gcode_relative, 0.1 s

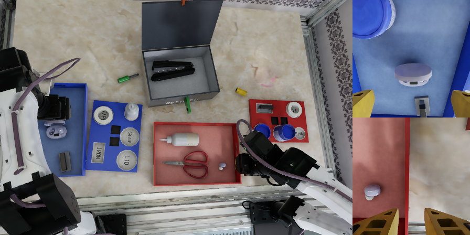R 166 -176 72, 7 -1 -100, -1 -100 1, 23. L 329 416 111, 0 1 -100, 3 -100 -1, 72. Camera 153 202 860, 20 -19 -96, -5 -98 19

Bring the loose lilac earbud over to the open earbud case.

T1 G91 G1 X0.0 Y0.3 Z0.6 A0.0 B0.0 C0.0 S23.6
T2 G91 G1 X0.0 Y0.0 Z0.0 A0.0 B0.0 C0.0 S71.7
